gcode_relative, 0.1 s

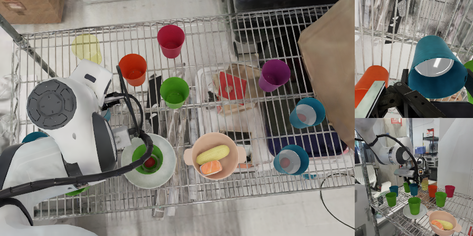R 773 179 100, 28 6 -96, -23 97 -1, 75. Camera 531 -2 855, 25 -2 -97, -8 -100 0

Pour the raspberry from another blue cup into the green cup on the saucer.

G91 G1 X0.0 Y0.0 Z0.0 A0.0 B0.0 C0.0 S34.6
